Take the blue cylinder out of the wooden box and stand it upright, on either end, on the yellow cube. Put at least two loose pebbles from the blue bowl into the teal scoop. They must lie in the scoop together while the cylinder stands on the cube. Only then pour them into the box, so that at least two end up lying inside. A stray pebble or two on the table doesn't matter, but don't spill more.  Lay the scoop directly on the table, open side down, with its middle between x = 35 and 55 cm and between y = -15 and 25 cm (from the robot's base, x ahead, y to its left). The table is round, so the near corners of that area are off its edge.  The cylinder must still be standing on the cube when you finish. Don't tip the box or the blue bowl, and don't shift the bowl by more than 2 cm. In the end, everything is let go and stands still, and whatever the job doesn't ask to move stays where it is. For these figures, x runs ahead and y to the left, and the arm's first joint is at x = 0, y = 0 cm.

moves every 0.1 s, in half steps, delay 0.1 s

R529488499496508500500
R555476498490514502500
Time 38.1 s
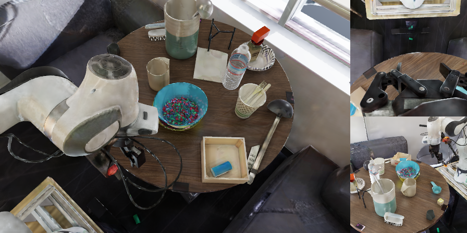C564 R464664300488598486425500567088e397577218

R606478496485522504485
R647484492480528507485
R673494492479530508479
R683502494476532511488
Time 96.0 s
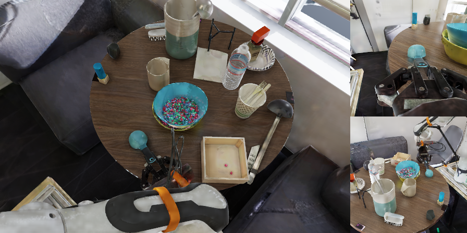C564 R481677304449537578584501554021e424575241

R522528509491496492490
R521522511492496492490
R519518512495496496490
R519516512495496496490
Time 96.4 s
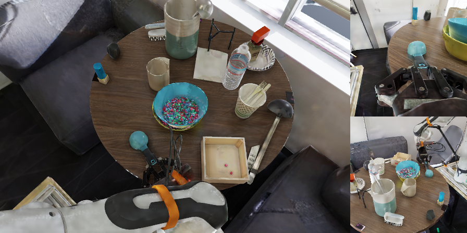C564 R482679304450540577584501554021e424575241

R519516512495496496490
R519516512495496496490
R519514512495498496490
R517512512
R515508511
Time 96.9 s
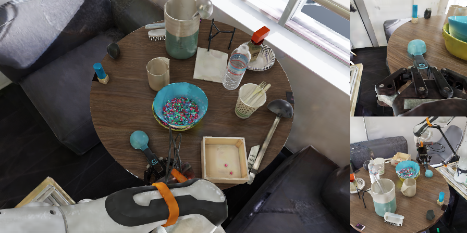C564 R482680304450542576584500555021e425575241

R509502508
R505498504
R502496501
R500494500
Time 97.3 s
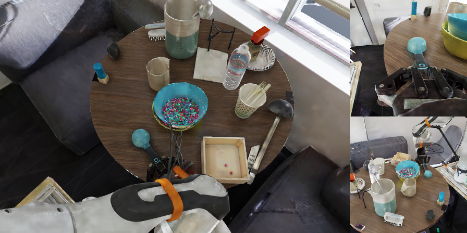C564 R484682305450543575583500556021e427576241

R498494499
R498494499
R498494499
R498494499
R498494499
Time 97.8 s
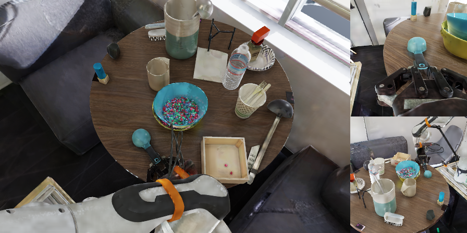C564 R484682305450543575583500556021e427576241

R498494499
R498494499
R498494499
R498494499
R498494499
R498494499
R496496498
R496496498
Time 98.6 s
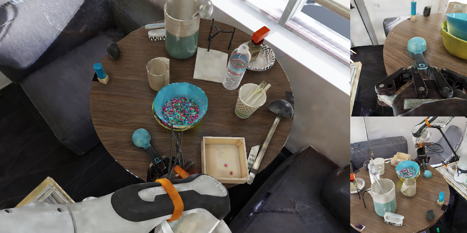C564 R484681305450543575583500555021e427576241

hold
hold
hold
hold
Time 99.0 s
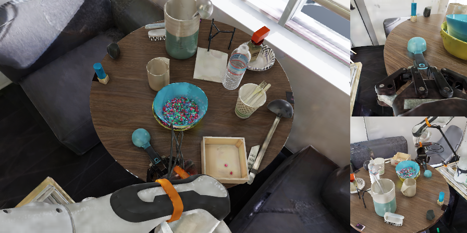C564 R484681305450543575583500555021e426575241

hold
R500502500502500501520
R500502500502500501520
R500502500502500501520
R500502500500500500512
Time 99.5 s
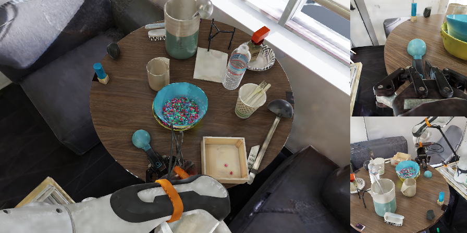C564 R484681305450543575583500555033e426575241

hold
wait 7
R503474497
R505448493
R513400484
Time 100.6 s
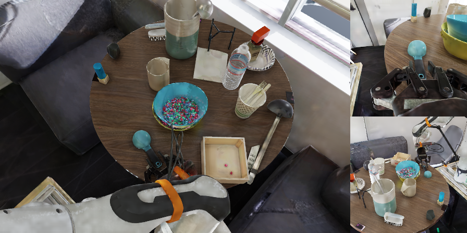C564 R484680305449542575583500556041e426575241

R519362476
R521362472
R516378472
R507424479
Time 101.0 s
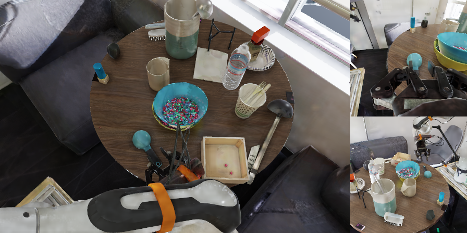C564 R487663303450540576583499555041e419574242

R502462486
R499488491
R499498491
R501498494
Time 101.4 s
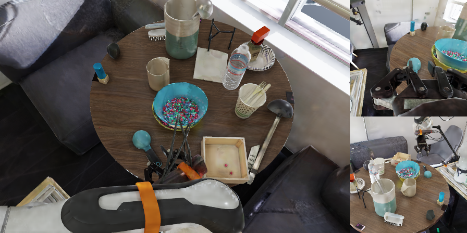C564 R487656301450542576583499555041e414574243

R504498495
R503498499
R504498500
hold
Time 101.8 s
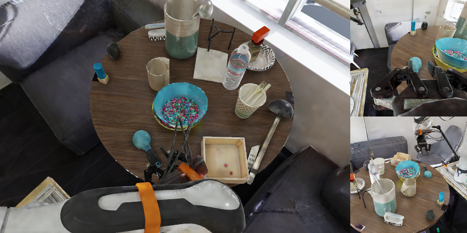C564 R487656300450543575583500555041e414574243

hold
hold
hold
hold
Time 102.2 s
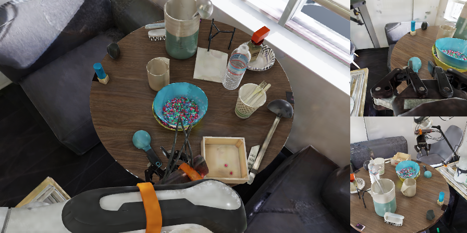C564 R487656300450543575583500555041e415574243

hold
hold
hold
hold
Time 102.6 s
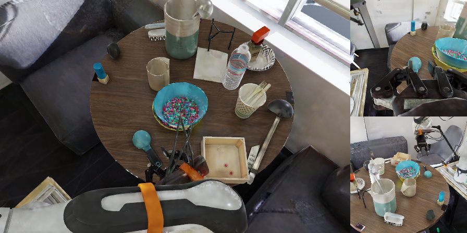C564 R487656300450543575583500555041e415574243

hold
hold
hold
hold
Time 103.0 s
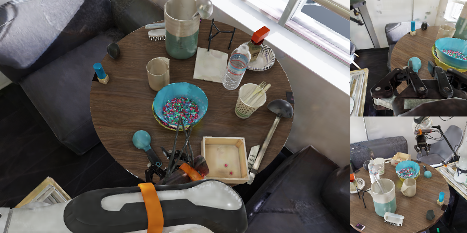C564 R487656300450543575583500555041e415574243

hold
hold
hold
hold
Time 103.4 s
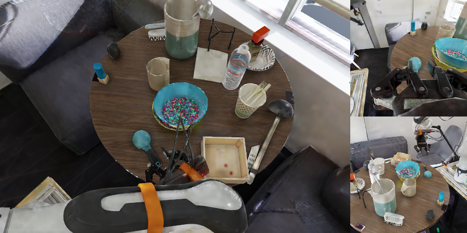C564 R487656300450543575583500555041e415574243

done
